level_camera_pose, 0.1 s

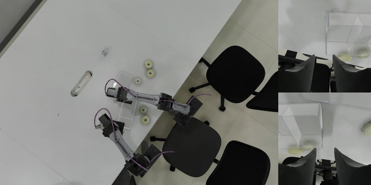R -54 1377 94, 3 100 1, 23 -2 97, 39. L -114 1373 -116, 6 100 -4, 21 2 98, 39. Camera 1466, 0 100 10, 100 0 0
R486844274503600501523498597039 L472843221506600496521502598039

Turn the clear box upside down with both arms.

R485844272502600501523499597038 L472844222507600497521501598038
